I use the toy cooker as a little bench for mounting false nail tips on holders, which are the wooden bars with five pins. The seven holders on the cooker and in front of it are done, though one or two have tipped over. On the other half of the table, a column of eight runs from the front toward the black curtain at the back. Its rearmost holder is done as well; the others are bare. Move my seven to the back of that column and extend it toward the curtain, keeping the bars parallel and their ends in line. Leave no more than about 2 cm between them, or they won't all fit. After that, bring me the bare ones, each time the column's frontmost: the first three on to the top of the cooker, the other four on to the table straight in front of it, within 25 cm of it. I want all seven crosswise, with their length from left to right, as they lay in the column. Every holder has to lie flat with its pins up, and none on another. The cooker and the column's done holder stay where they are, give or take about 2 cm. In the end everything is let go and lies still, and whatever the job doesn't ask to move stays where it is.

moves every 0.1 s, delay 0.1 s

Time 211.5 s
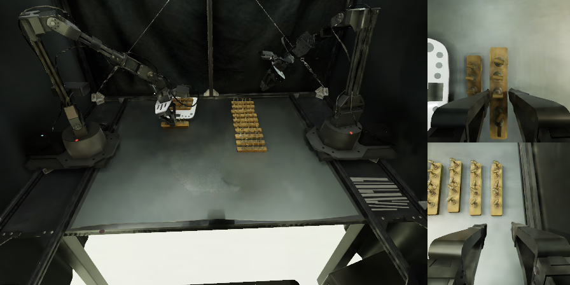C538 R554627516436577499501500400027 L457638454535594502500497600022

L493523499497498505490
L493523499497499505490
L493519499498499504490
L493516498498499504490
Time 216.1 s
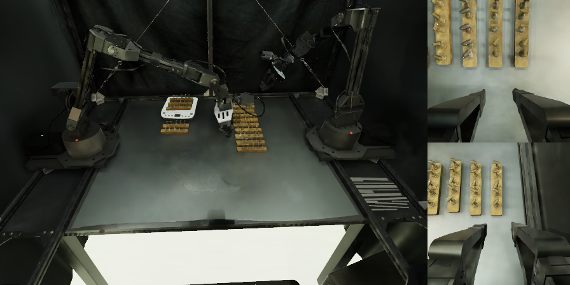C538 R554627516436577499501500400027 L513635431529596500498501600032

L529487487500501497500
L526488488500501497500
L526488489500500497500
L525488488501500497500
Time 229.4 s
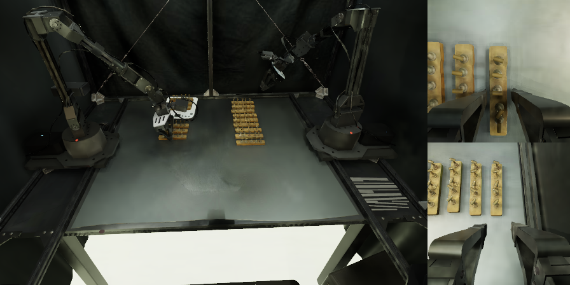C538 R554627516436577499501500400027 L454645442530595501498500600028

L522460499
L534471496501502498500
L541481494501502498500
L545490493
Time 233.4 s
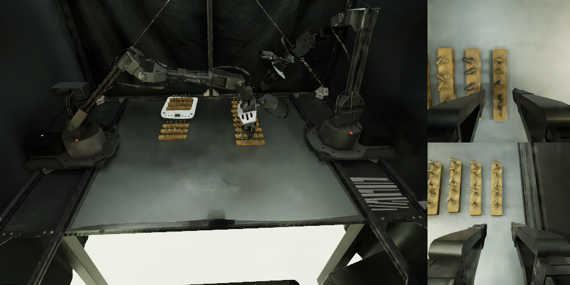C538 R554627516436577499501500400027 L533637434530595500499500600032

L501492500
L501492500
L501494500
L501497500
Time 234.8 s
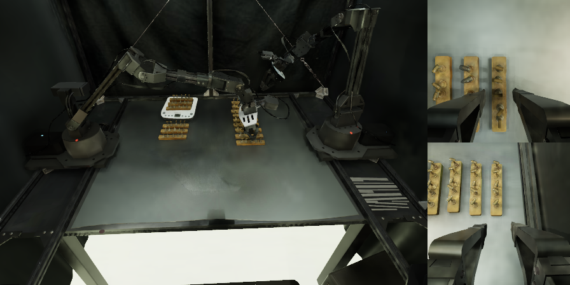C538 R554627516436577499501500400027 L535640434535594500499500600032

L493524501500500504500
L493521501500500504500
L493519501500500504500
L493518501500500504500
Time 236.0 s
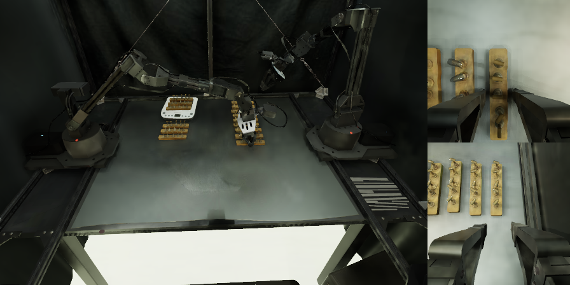C538 R554627516436577499501500400027 L534647433532595500499500600027

L499500502501500500479
L499501501500500500479
L499501501501500500479
L499487501
L499473501
L500463501
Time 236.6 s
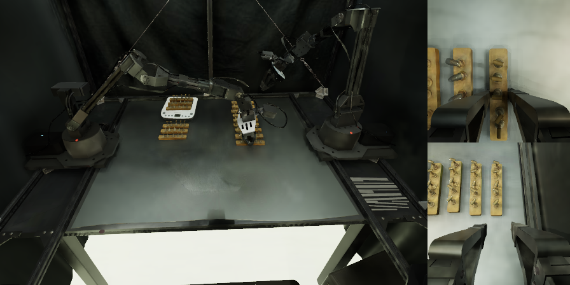C538 R554627516436577499501500400027 L533647433530595500500500600022

L504454501
L507459501500500496490
L508470501500499495490
L507478501500499496490
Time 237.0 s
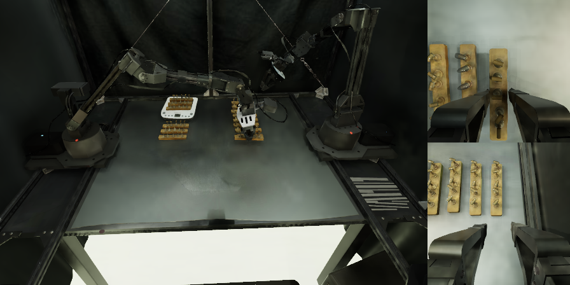C538 R554627516436577499501500400027 L532640433528596500500500600022

L507479501500500495490
L507480501500500495490
L507481501500500495490
L505485501500500497490
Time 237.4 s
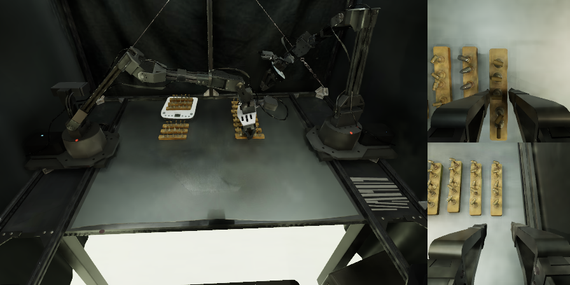C538 R554627516436577499501500400027 L532638433529596500500500600022

L503491500
L502495501
L501497501
hold
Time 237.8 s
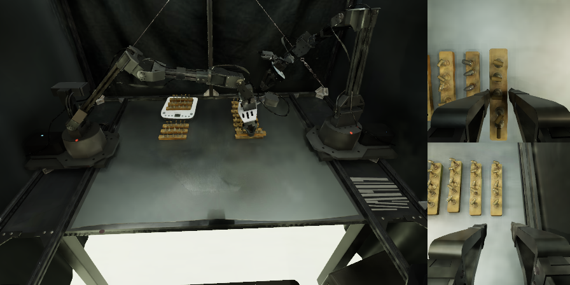C538 R554627516436577499501500400027 L533635433531595500499500600022

hold
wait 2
L488501500
L476501500
L466503500
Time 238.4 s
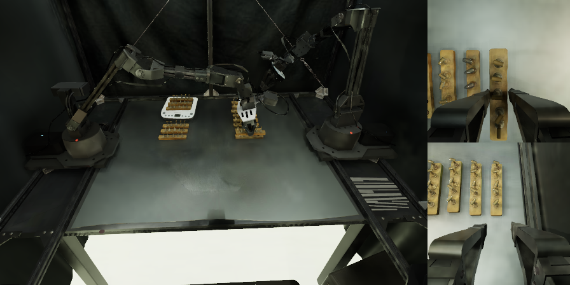C538 R554627516436577499501500400027 L532634433532595500499500600022

L461505500
L458507500
L458508500
L457509500
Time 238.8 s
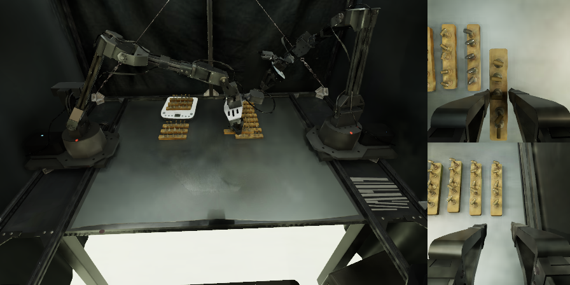C538 R554627516436577499501500400027 L520632433533594501499500600022

L456510500
L456510501
L456511500
L456512501
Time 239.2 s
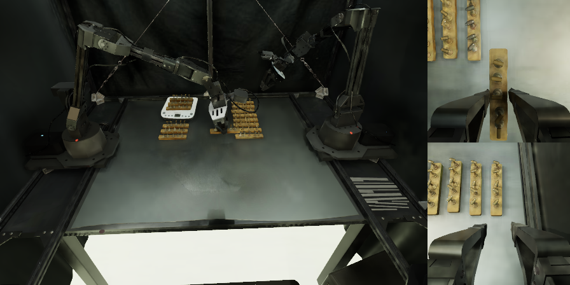C538 R554627516436577499501500400027 L506632433534594501499500600022

L456512500
L455513500500499503490
L455513500500499503490
L454514500500500503490
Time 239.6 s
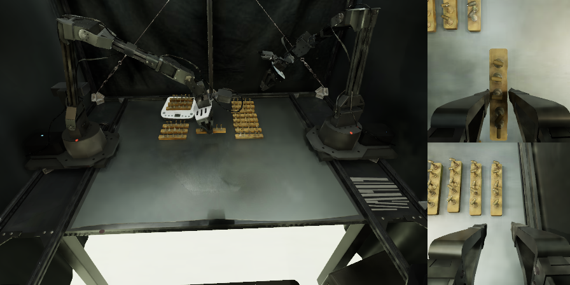C538 R554627516436577499501500400027 L493631432534594501499499600022

L454515500499500504490
L454515501499500504490
L454515500499500504490
L453515499500500504490
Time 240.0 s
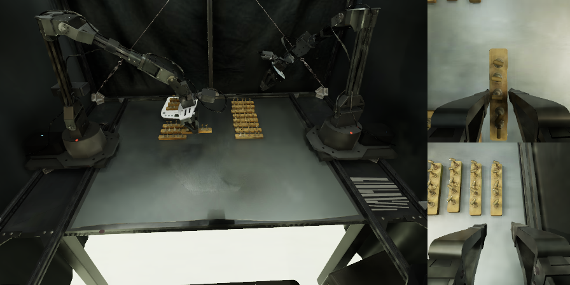C538 R554627516436577499501500400027 L480631432535594501499500600022

L453515499500500504490
L453516499500500504490
L454517500499500505490
L466517500499500505490
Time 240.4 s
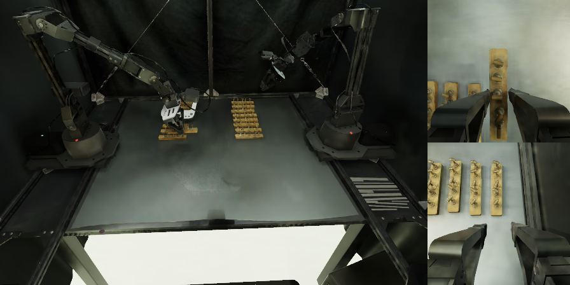C538 R554627516436577499501500400027 L466631432536593501499499600022

L472522499499500505490
L474527499500500505490
L474528498500500506490
L480528499499500505490
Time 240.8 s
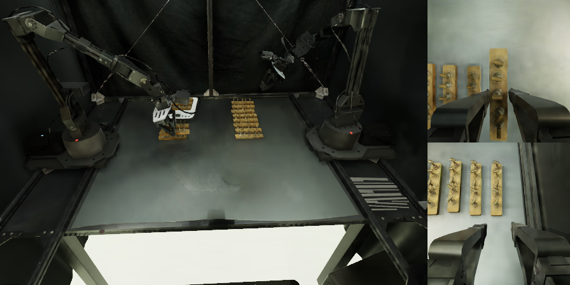C538 R554627516436577499501500400027 L459634432536593501498499600022

L485528499499500505490
L488527499499500506490
L488527498499500506490
L487526498499500507490
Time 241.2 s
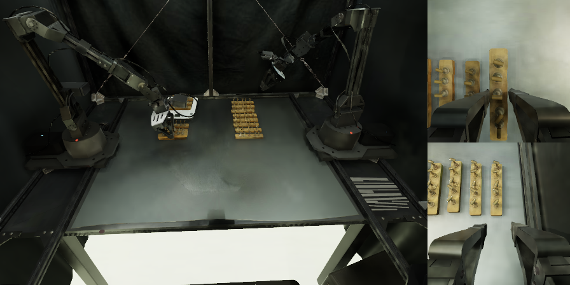C538 R554627516436577499501500400027 L458637432537593501498499600022

L487525498499500506490
L487526498499500506490
L487526498499500506490
L487523498499500507490
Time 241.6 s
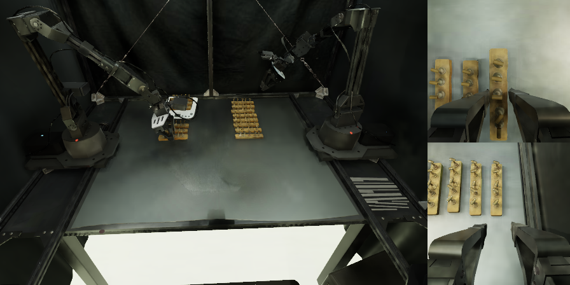C538 R554627516436577499501500400027 L458639432538593501498499600022

L487520498499500507490
L487518498499500507490
L487518498499500507490
L488518498499500506490
L488517498499500506490
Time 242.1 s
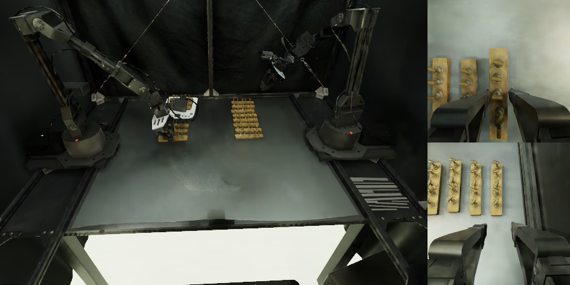C538 R554627516436577499501500400027 L457641432536593501498500600022

L490513499500500505490
L493508500500500503490
L496504499
L498502499
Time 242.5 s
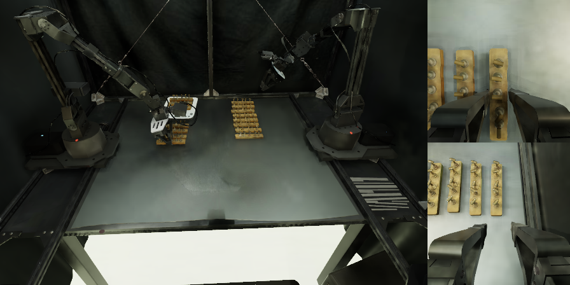C538 R554627516436577499501500400027 L455644432532595501499500600022

hold
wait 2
L500504500
L500507501
L500506501
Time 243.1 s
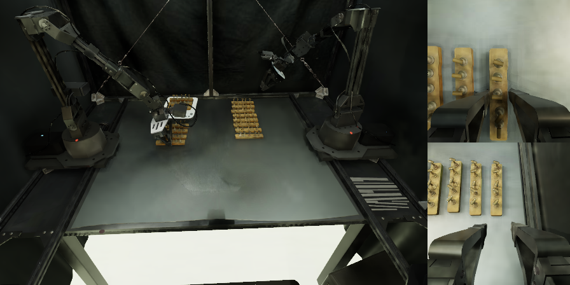C538 R554627516436577499501500400027 L455645432532595501498500600022

L500503501
L500501501500500500514
L500500501500501500506
L500488501
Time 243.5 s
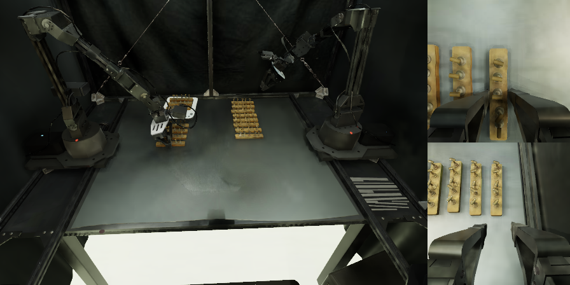C538 R554627516436577499501500400027 L455647432532595500498500600026

L500476501
L497466501
L495462502
L487466502
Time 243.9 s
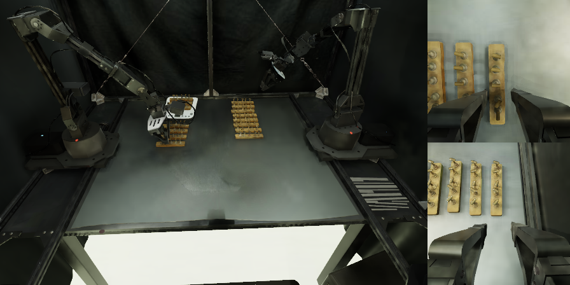C538 R554627516436577499501500400027 L452640431530595500499501600028

L480471502
L476480501
L476487501
L480491500
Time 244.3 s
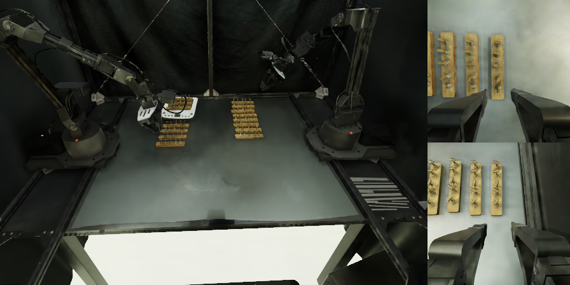C538 R554627516436577499501500400027 L445631431532595500499500600028

L488494501
L490496501
L491496501
L491496501
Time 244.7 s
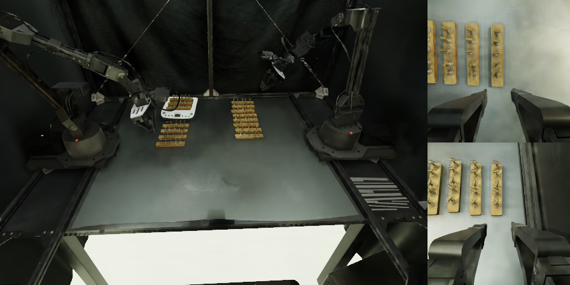C538 R554627516436577499501500400027 L440629431532595500498501600028

L491496501
L494497501
L494498500
L493497500
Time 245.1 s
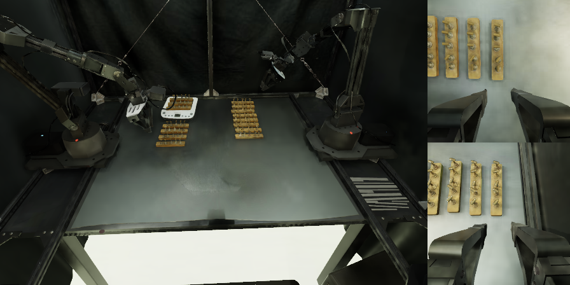C538 R554627516436577499501500400027 L438628431532595500498500600028

L493497501
L496499501
L498500501
hold
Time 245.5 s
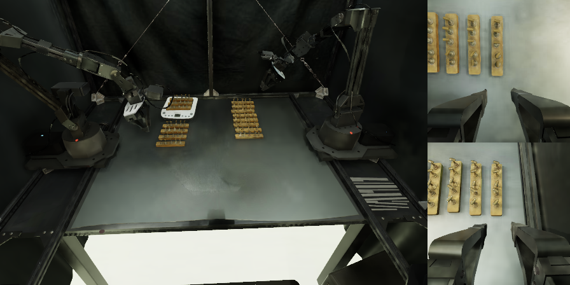C538 R554627516436577499501500400027 L436627431533595500498500600028

hold
hold
hold
hold
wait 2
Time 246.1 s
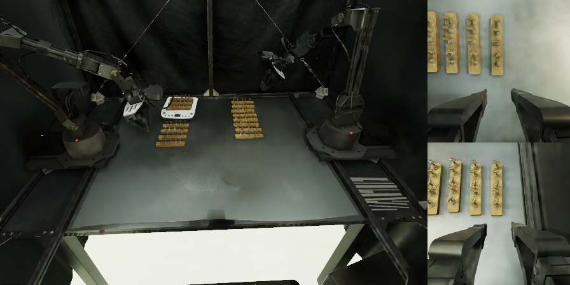C538 R554627516436577499501500400027 L436627431532595500499500600028

hold
hold
hold
hold
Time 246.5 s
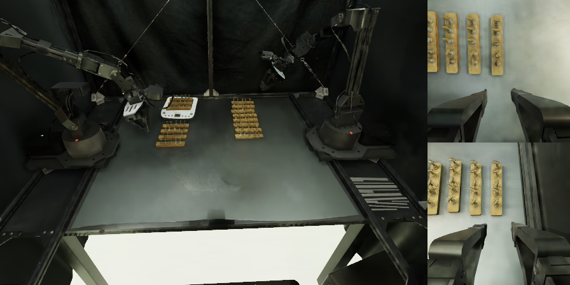C538 R554627516436577499501500400027 L436627431532595500499500600028

hold
hold
hold
hold
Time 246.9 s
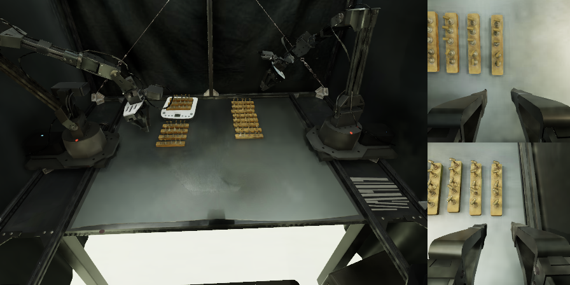C538 R554627516436577499501500400027 L436627431532595500499500600028

done
